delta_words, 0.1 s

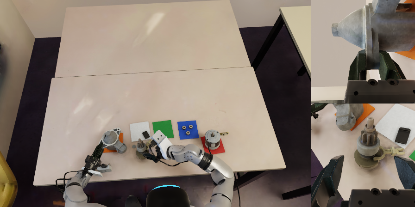R -29 998 321, -72 62 32, 59 29 75, 73. L -245 1018 342, 35 1 93, 0 100 -1, 16. Camera 1085, 0 88 48, 100 0 0

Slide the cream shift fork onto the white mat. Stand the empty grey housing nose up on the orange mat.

R left 19 down 16 away 8 tipnear 1 tipright 1 open 1 L right 0 close 16
